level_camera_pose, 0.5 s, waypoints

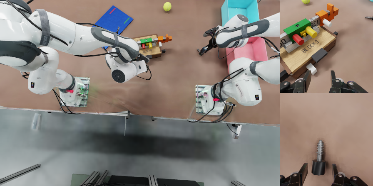R 509 1010 555, -22 97 -9, 83 24 50, 48. L 29 895 412, 37 74 56, 84 0 -55, 40. Camera 1035, 0 98 22, 100 0 0
R627752389478597491583524550048 L507724353537574556584500445040

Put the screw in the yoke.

R627752388477597491583525550048
